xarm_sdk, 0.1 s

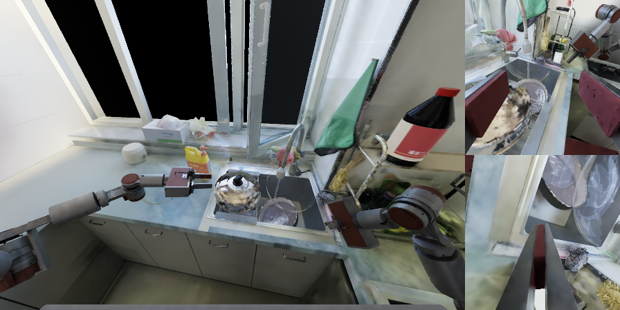R 405 -380 335, 46 9 -88, 86 21 47, 0. L 515 116 481, 14 -98 -17, -97 -17 17, 62. Base. Camera 55 0 936, 82 2 -58, 1 -100 -3
right.set_servo_cartesian([404.7, -380.2, 334.6, 152.0, 1.4, 103.2])
right.set_gripper_position(0)
left.set_servo_cartesian([514.7, 115.7, 481.4, 134.3, -76.0, -35.2])
left.set_gripper_position(627)
base.move(0.0, 0.0, 0.0)

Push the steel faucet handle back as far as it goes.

right.set_servo_cartesian([406.1, -371.5, 338.2, 150.2, -0.8, 100.3])
left.set_servo_cartesian([514.1, 115.6, 485.1, 134.5, -75.9, -35.4])
left.set_gripper_position(631)
